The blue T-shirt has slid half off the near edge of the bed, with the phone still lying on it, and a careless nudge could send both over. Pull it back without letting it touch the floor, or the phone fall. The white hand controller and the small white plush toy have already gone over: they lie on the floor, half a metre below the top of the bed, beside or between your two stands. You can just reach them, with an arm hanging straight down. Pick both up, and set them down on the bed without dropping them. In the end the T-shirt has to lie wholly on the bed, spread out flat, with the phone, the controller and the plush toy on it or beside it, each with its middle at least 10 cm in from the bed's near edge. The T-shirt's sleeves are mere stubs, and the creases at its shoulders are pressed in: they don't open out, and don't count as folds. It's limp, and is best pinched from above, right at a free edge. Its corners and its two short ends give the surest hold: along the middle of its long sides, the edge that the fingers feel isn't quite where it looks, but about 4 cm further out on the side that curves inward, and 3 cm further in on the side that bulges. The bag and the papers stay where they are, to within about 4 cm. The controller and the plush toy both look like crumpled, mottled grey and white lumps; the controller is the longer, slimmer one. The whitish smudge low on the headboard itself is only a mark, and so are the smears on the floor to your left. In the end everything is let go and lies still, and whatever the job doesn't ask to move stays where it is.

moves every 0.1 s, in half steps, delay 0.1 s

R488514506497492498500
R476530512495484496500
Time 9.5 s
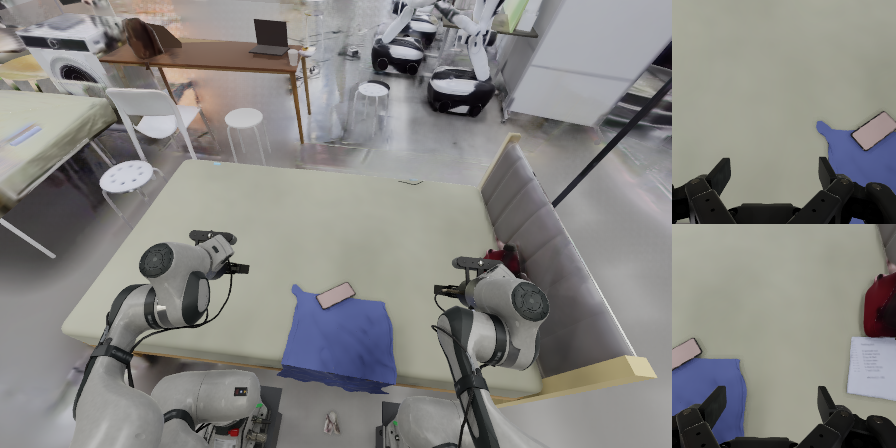C551 R601693341505588547599500489089e573643193 L424694359507589546600497491089e430642209

R459550522492472494500
R449564532489462492500
R457558533490466493500
R457562535489464492493
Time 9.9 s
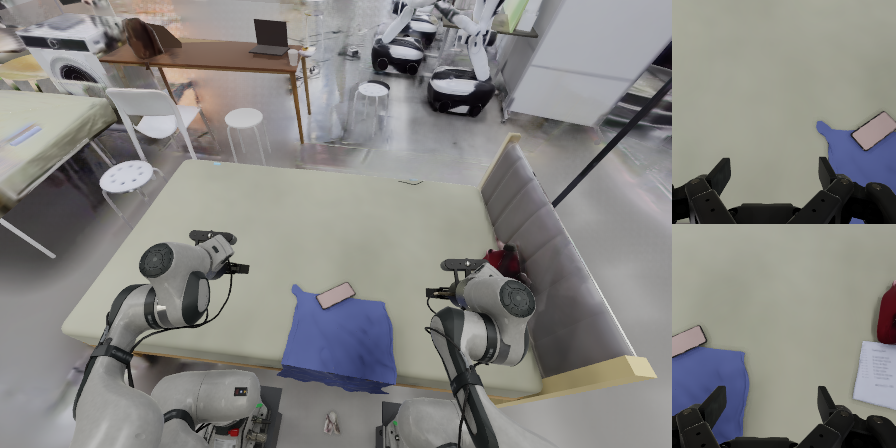C551 R595699343502589545600497501089e577641195 L424694359507589546600497491089e430642209

R457566538487462491493
R464556533490466490495
R461562536490464490500
R459566537488462489500
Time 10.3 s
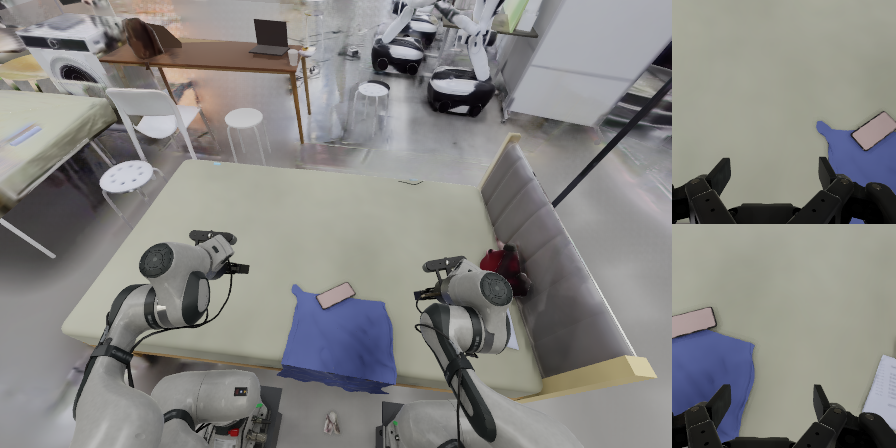C551 R587709347498592539598494520082e583633203 L424694359507589546600497491089e430642209

R465558534490466490500
R461562536489464492495
R459564539487462491495
R466554537489466492500
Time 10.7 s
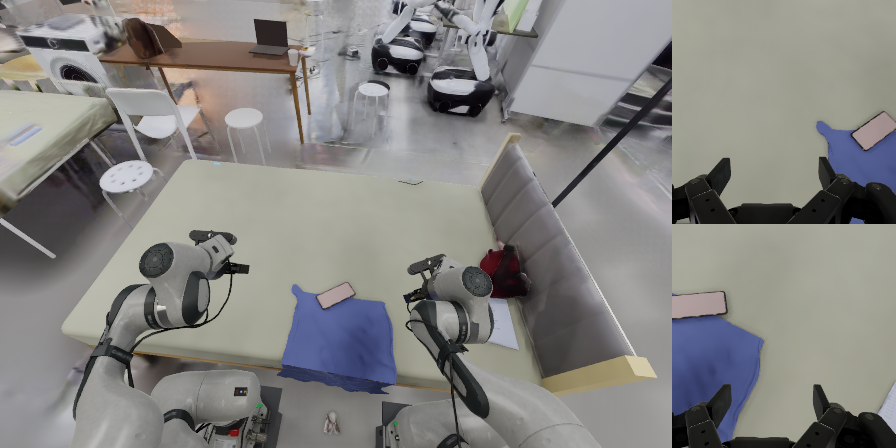C551 R581717350495594535593492535079e587627211 L424694359507589546600497491089e430642209

R462556542490464490500
R460560545488462489500
R465552541490466490500
R463558545490464490495
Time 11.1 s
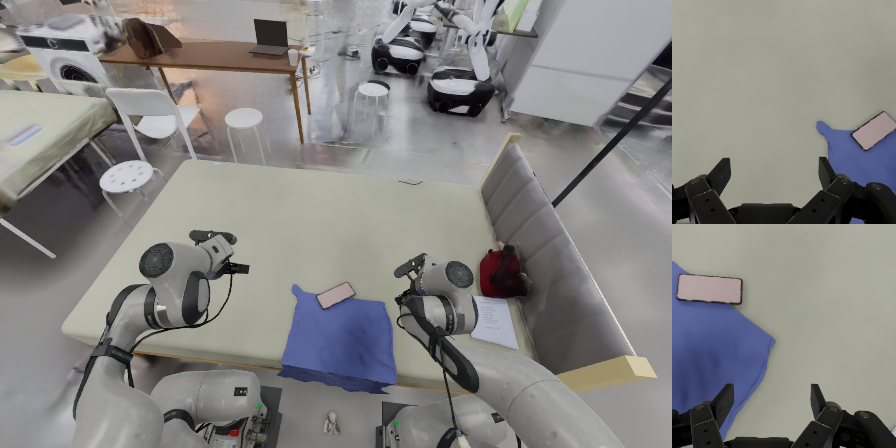C551 R573727354493596528584491553077e589621225 L424694359507589546600497491089e430642209

R460562548488462489495
R465554544490466490500
R462560546490464490500
R456564550489462492500
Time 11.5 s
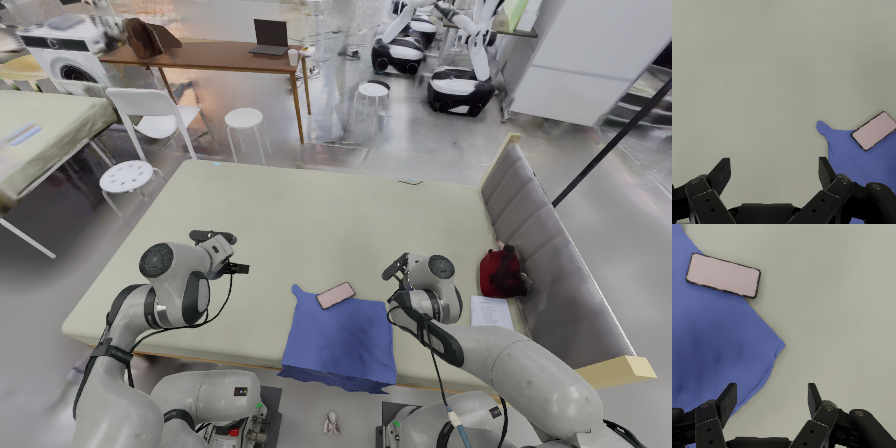C551 R567735357493597522573490567072e588616240 L424694359507589546600497491089e430642209

R463556545490468493500
R456560547489466492495
R452566549489464492495
R457556545490468493500
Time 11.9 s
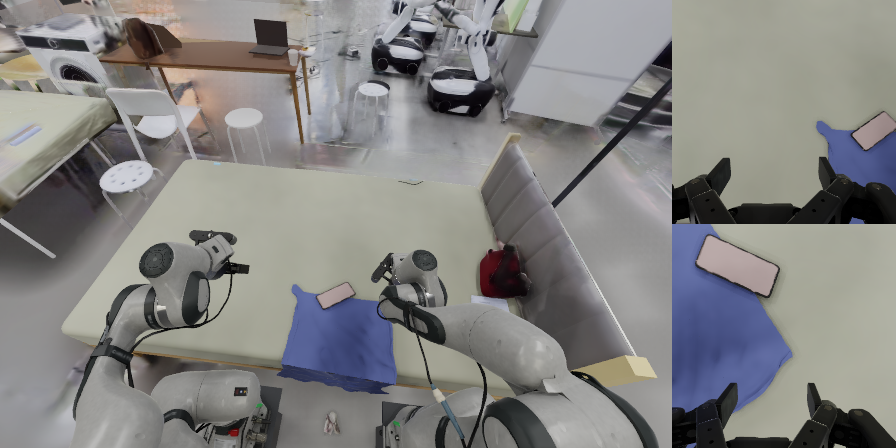C551 R561743360493598516562491578069e585615252 L424694359507589546600497491089e430642209

R455562549489466492500
R454568550489464492500
R459558547490468493500
R458560548490468493495
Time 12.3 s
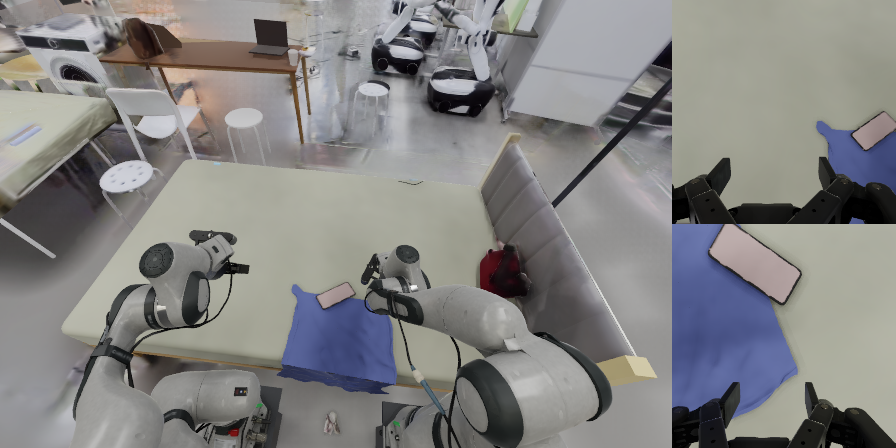C551 R554751364495599509547494588067e579615266 L424694359507589546600497491089e430642209

R462558546492470494495
R461552543492472494500
R465544539494476495500
R468538534495480496500
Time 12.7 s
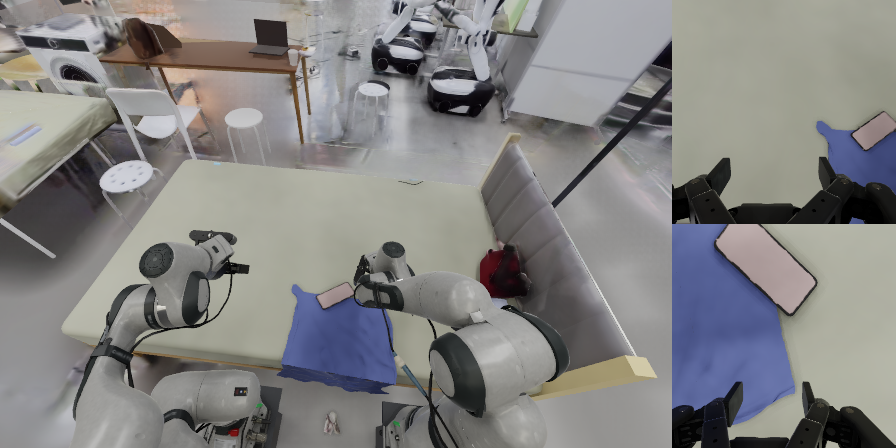C551 R549759368498600504534497594062e572617277 L424694359507589546600497491089e430642209

R472530529494482498500
R474524526496484499500
R476520522496488499500
R479518519496490499500
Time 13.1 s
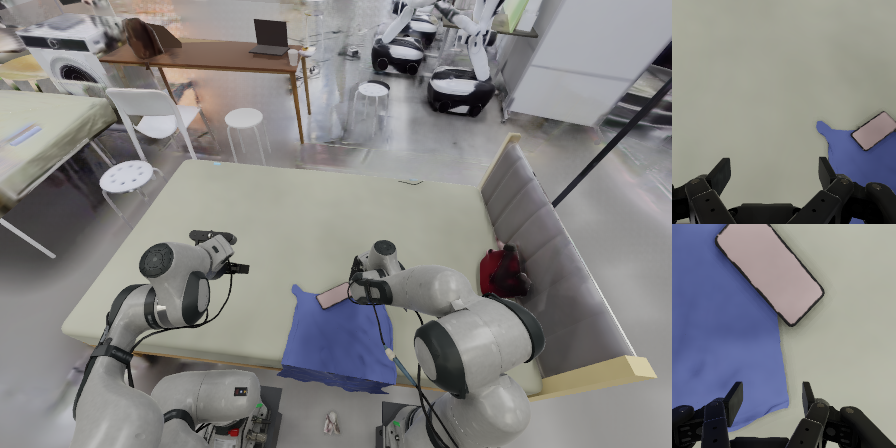C551 R546764371499600502525498597062e568620284 L424694359507589546600497491089e430642209

R480516518496490499500
R479516515496490499500
R481514513496490499500
R485508511494494501500
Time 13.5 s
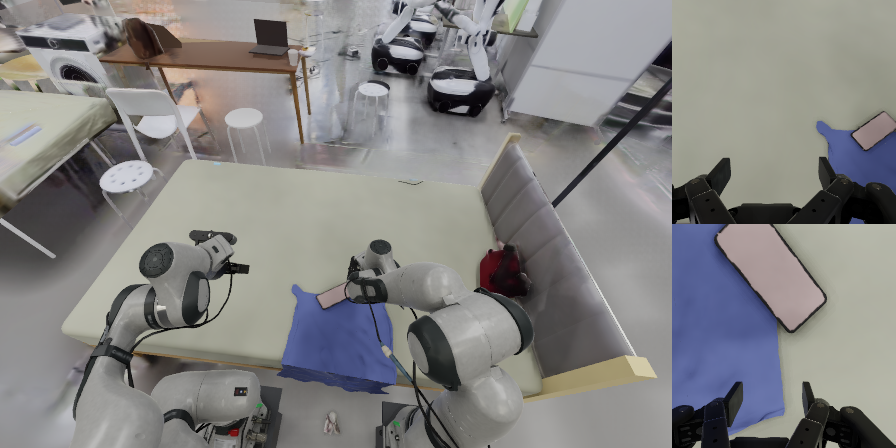C551 R545766372500600502521498598062e566621286 L424694359507589546600497491089e430642209

R487504511
R490500507
R491498506
R492498504
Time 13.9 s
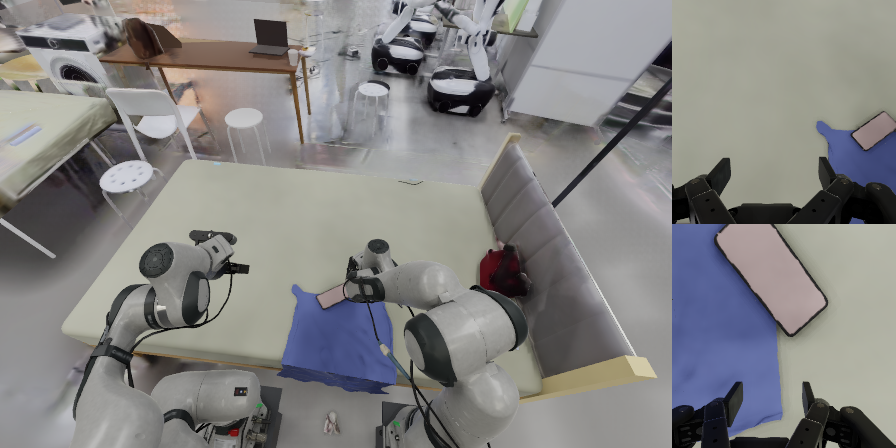C551 R544767373501600501519499598062e565622288 L424694359507589546600497491089e430642209

R492498504
R494500505
R496500505
hold
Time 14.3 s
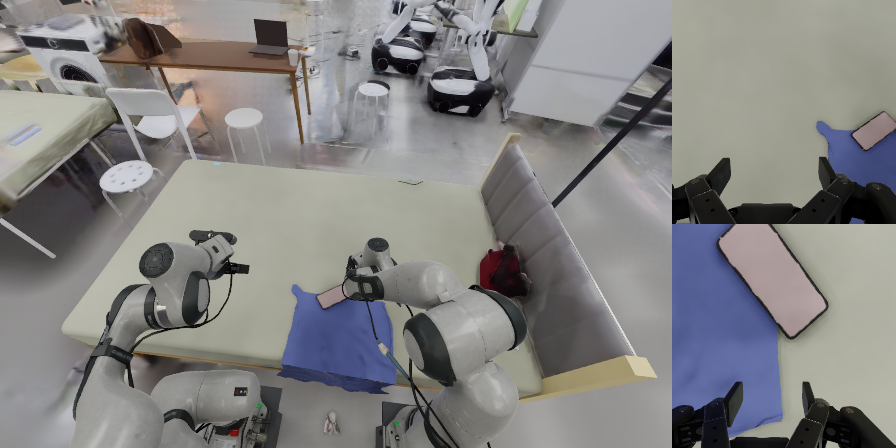C551 R543766373500600499519501598062e565622288 L424694359507589546600497491089e430642209

hold
hold
hold
hold
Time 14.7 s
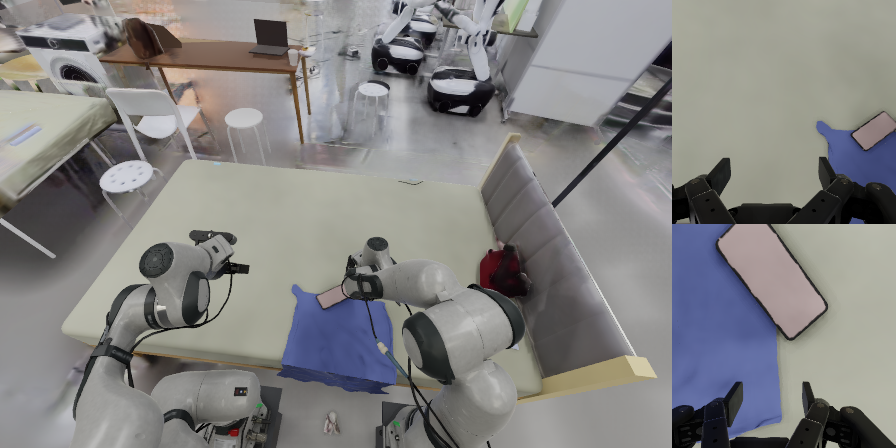C551 R543767374500600499519501598062e564622289 L424694359507589546600497491089e430642209

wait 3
R501522498
R501544498
R503568500
R505582504
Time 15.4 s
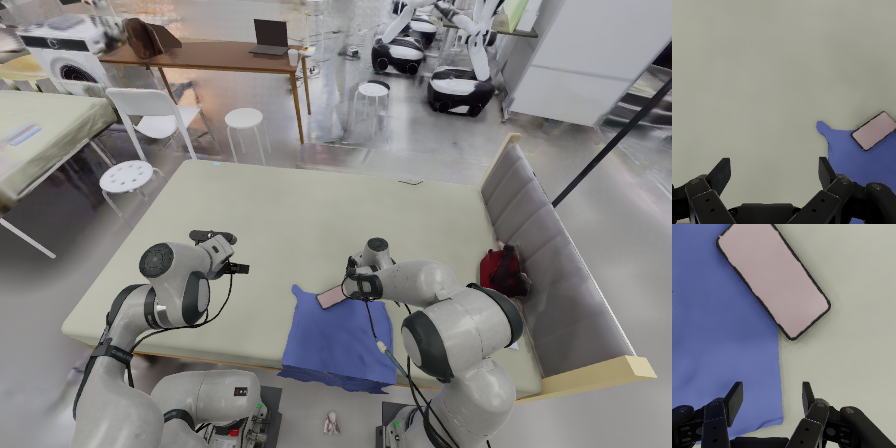C551 R543770373500600498519502598062e563624291 L424694359507589546600497491089e430642209

R506582505
R505562506
R503550510
R501538513506500499500
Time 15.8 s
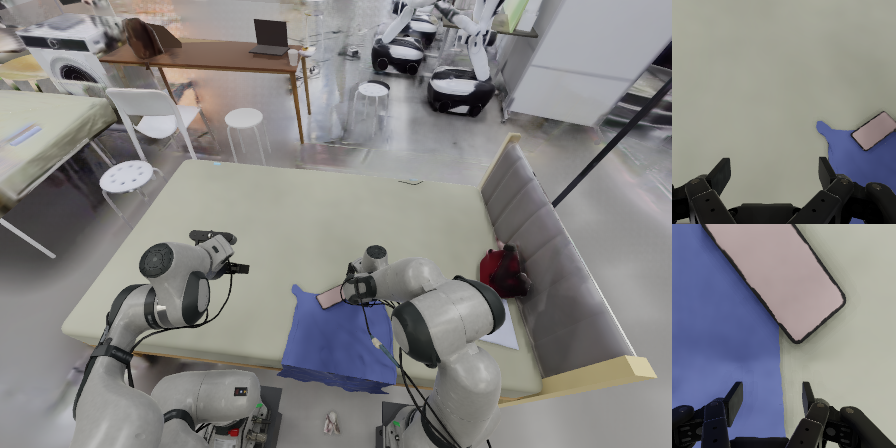C551 R544780372500600497519503598062e561628297 L424694359507589546600497491089e430642209

R498532513507500500500
R499528512506500502500
R500526510
R500524510
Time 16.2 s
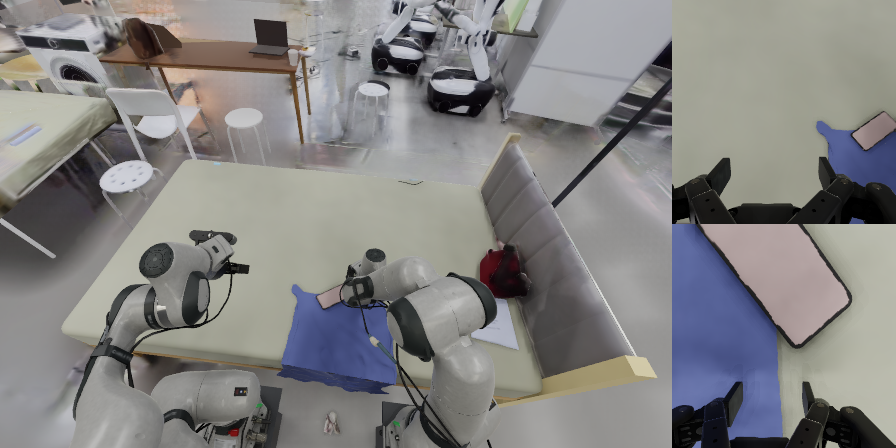C551 R544784372500600498519502598062e559630299 L424694359507589546600497491089e430642209

R502522511
R500524510
R500520510
R500516510506500499460
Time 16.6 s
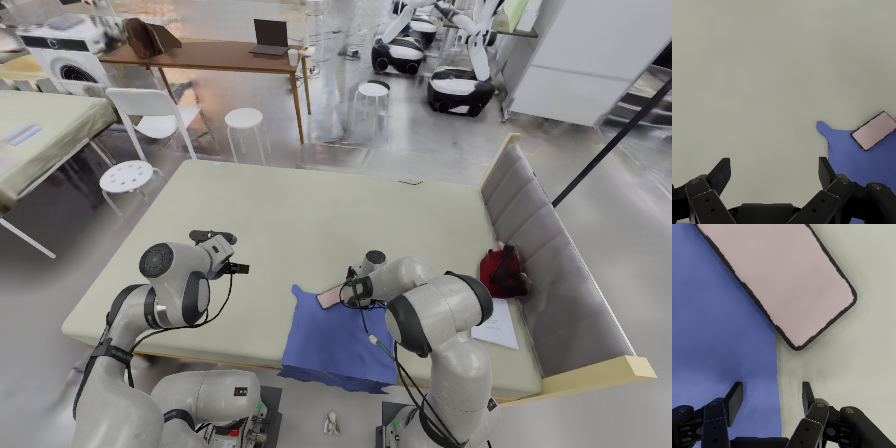C551 R544787372500600498519502598062e559631301 L424694359507589546600497491089e430642209

R500510510506500499460
R500510510506500499460
R502510511506500499460
R506512509504500498460
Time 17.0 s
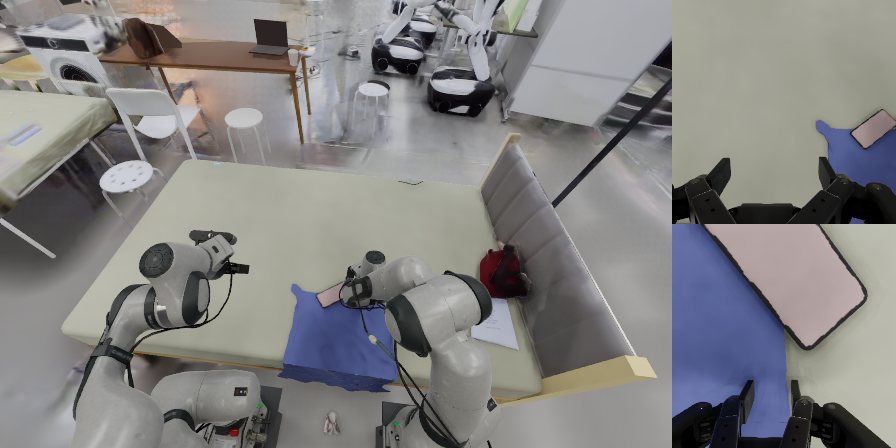C551 R543787373499600498519502598036e559631302 L424694359507589546600497491089e430642209

R503516500502500497469
R501520491501498498479
R502522487500498497489
R502520487500498497491
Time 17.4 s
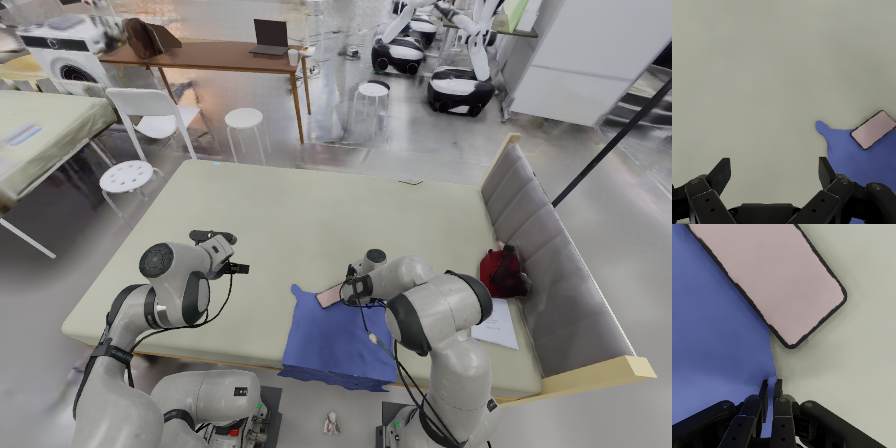C551 R543786375499600500519500598009e559631302 L424694359507589546600497491089e430642209

R502516487500498497491
R502512487500498497491
R502512487
R502512487
R502512487
R502512487
R502512487
R502512487
R502512487
R502512487
R502512487
R502512487
R502512487
R502512487
R502512487
R502512487
R502512487
R502512487
R502512487
R502488494
R504464501
R505436511
R506408519
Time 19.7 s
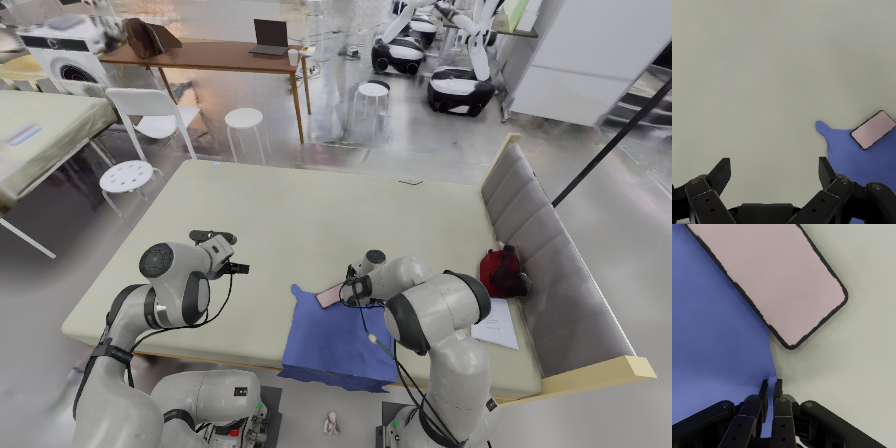C551 R543786375499600500519500598009e559631302 L424694359507589546600497491089e430642209

R509386531
R512372541
R523384561506504499491
R531400577508504499491
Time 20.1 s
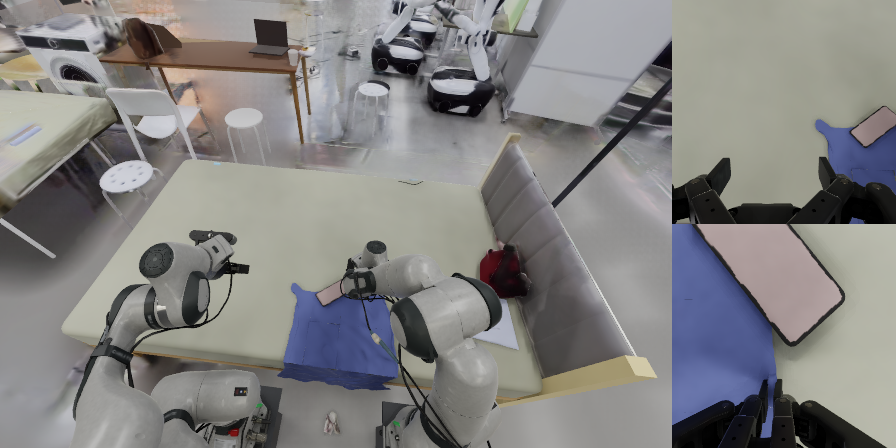C551 R543776378499600498516502599009e561628298 L424694359507589546600497491089e430642209

R532424575508504499491
R542440602514504498491
R551450621514504498491
R550460615512504497491
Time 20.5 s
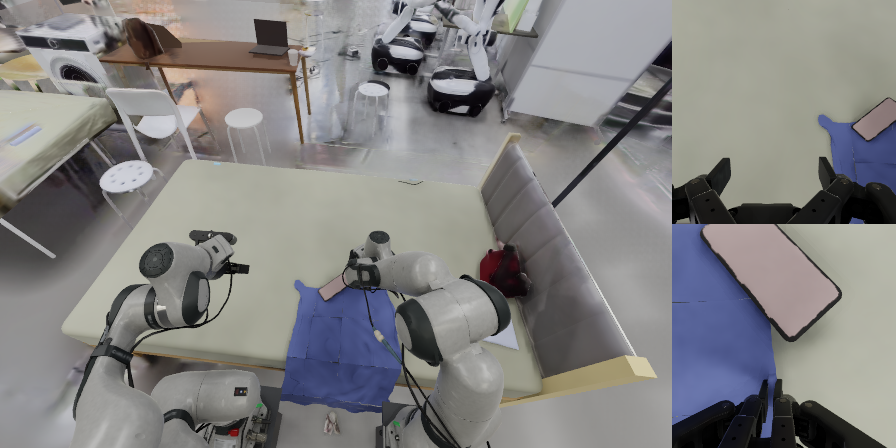C551 R546769385499600500517501599009e563627297 L424694359507589546600497491089e430642209

R550472615510504497491
R547478613510502497491
R539480603510502497491
R540478605508500499491
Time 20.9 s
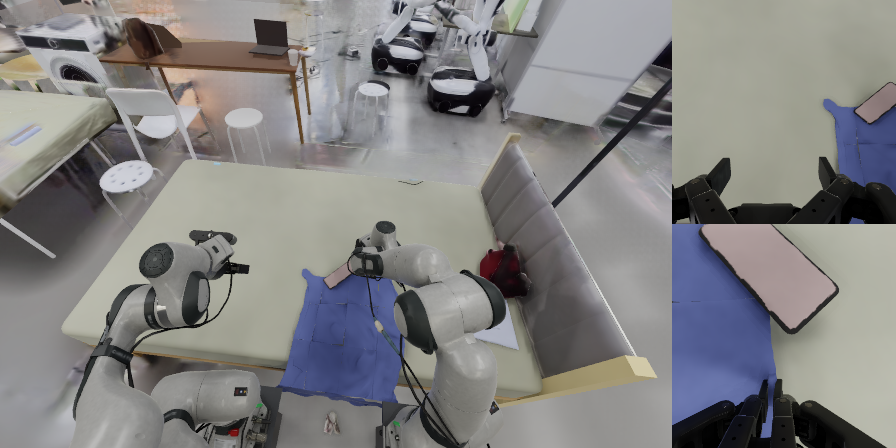C551 R553768400500600505518496598009e564631303 L424694359507589546600497491089e430642209

R540478608508500499491
R538476601508500499491
R538476604508500499491
R537478606510500500491
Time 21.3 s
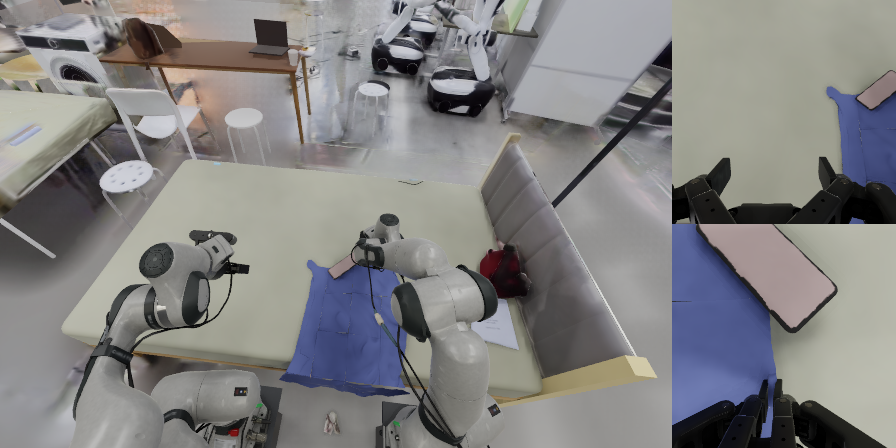C551 R558768411501600508518492598009e564636309 L424694359507589546600497491089e430642209

R533478598507502500491
R535484602509502501491
R537488606512502501491
R537484606513502502491
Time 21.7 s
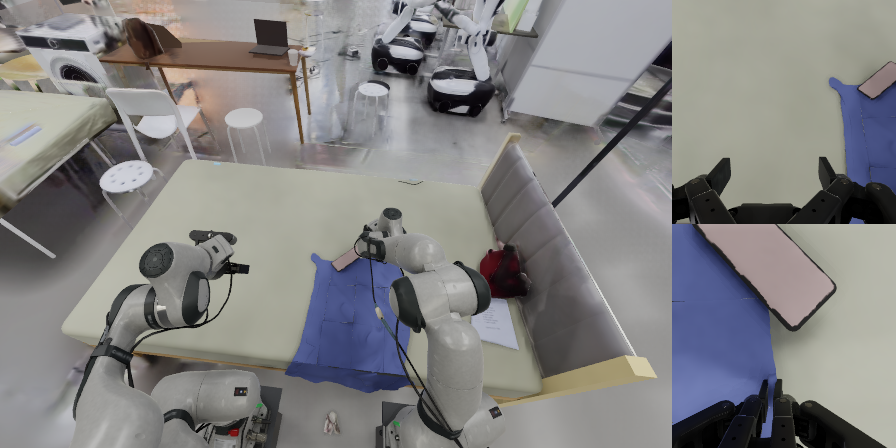C551 R562770420501600510517490598009e565640314 L424694359507589546600497491089e430642209

R541488614516502502491
R543494615519502501491
R538496607519502501491
R538504607522502501491
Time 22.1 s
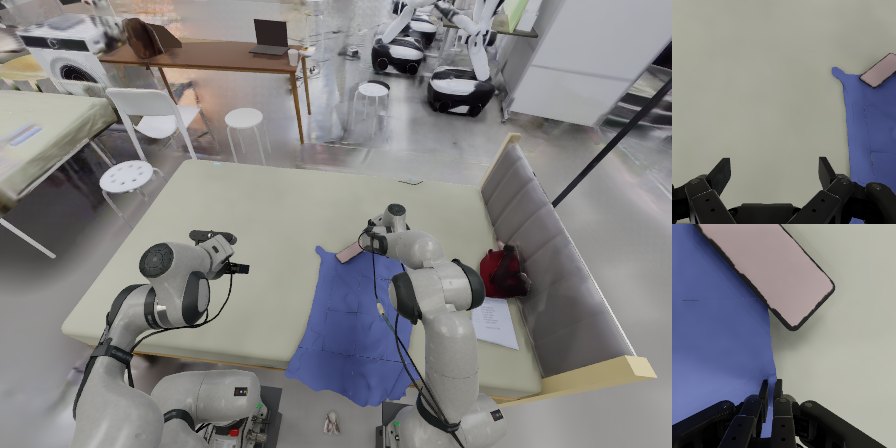C551 R568772432502599514518486597009e567647320 L424694359507589546600497491089e430642209

R540510608523502502491
R538506601523500502491
R541508604523500502491
R544508606523500502491
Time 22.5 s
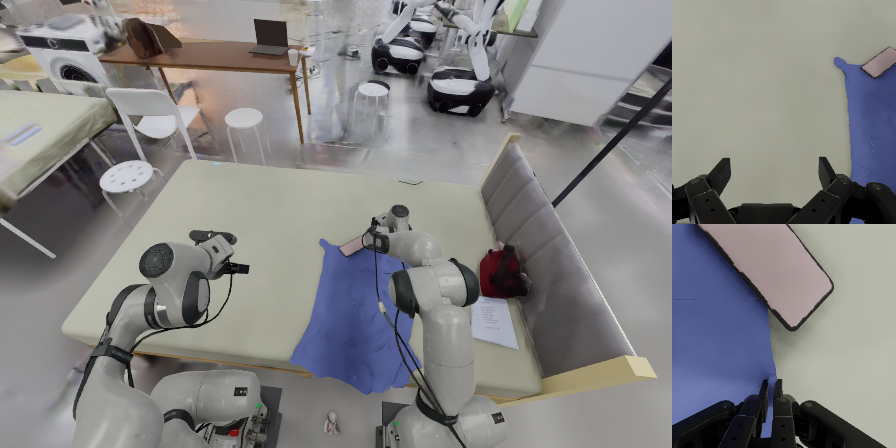C551 R574778443502597522518478596009e570656326 L424694359507589546600497491089e430642209

R540504601522500501491
R542504605522500501491
R541504607522500501491
R536500600522500501491
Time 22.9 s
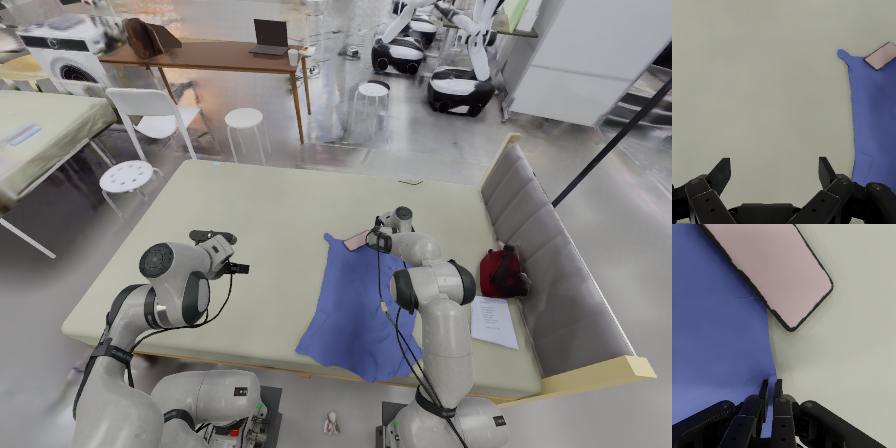C551 R580783453502596529518471594009e573664330 L424694359507589546600497491089e430642209

R534498596519502501491
R531496587514502501491
R528496580513500499491
R520494564510500500491
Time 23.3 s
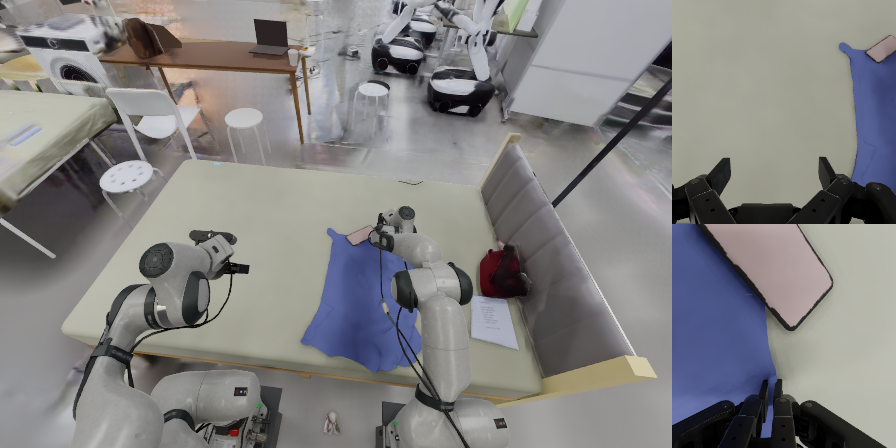C551 R584785462502594534518466592009e575672333 L424694359507589546600497491089e430642209

R517494555507500500491
R516496546
R515496543
R515498541
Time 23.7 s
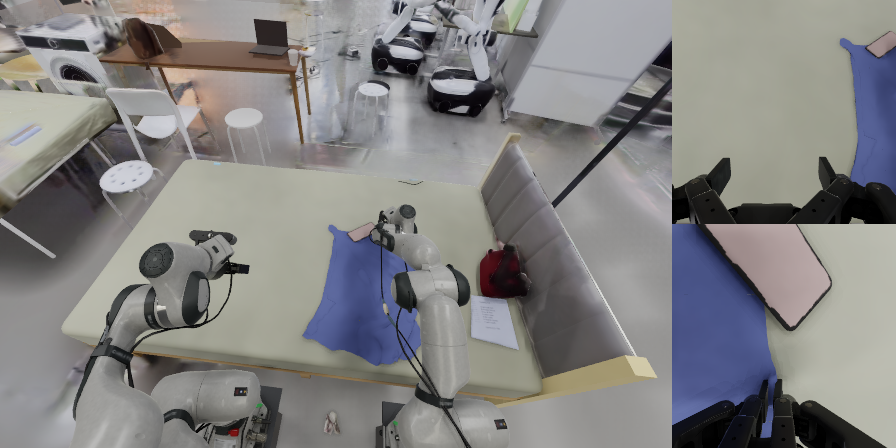C551 R585785466502593536518464592009e576677335 L424694359507589546600497491089e430642209

R516498539
R516500539
R517502537
R514500532
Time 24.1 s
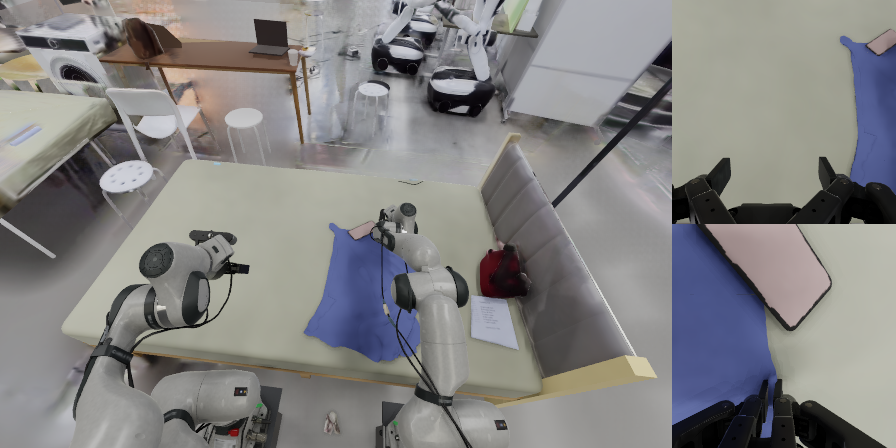C551 R586786469502593536519464591009e577681336 L424694359507589546600497491089e430642209

R513500527
R510500520
R510500517
R509498514
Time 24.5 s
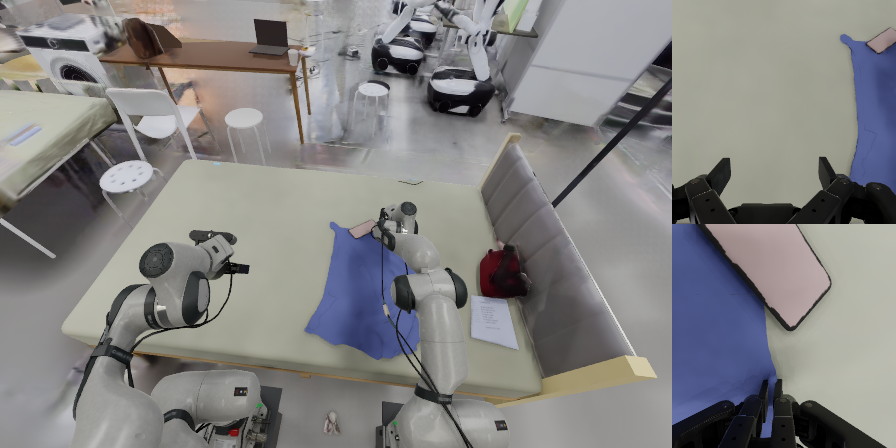C551 R587786471502593537519464591009e578684336 L424694359507589546600497491089e430642209

R508498513
R509498511
R509498511
R509498511
R509498511
R509498511
R509498511
R509498511
R509498511
R509498511500500500526
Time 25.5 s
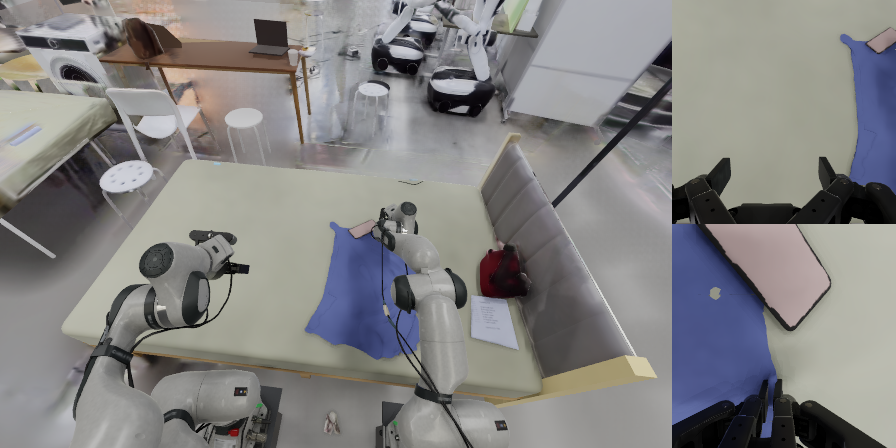C551 R587786471502593537519464591009e578685336 L424694359507589546600497491089e430642209

R509498511500500500526
R509498511501500498525
R506502505498500499516
R506506499498500499507
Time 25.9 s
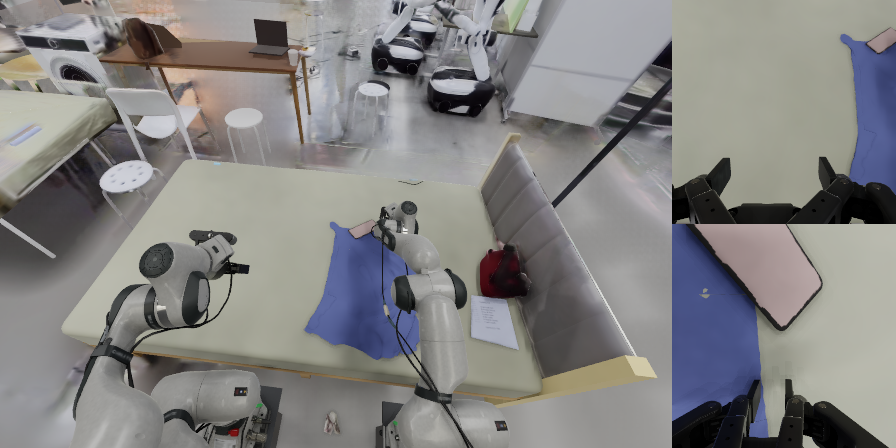C551 R587785473502592538519462591032e578686336 L424694359507589546600497491089e430642209

R504508495
R504506495
R504506495
R504506495
